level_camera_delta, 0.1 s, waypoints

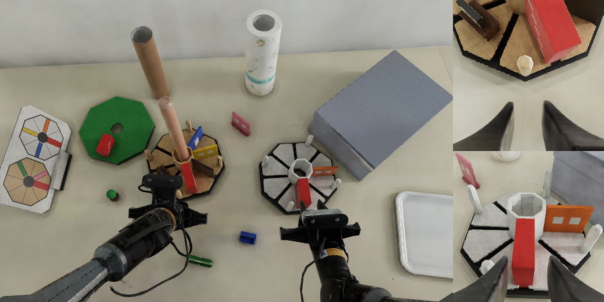R 180 772 188, -5 52 85, 100 0 6, 33. L -131 786 188, 3 91 40, 100 0 -9, 23. Camera 865, -1 92 39, 100 2 0

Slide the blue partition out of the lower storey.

R500500500498500500501 L499508518500500500499
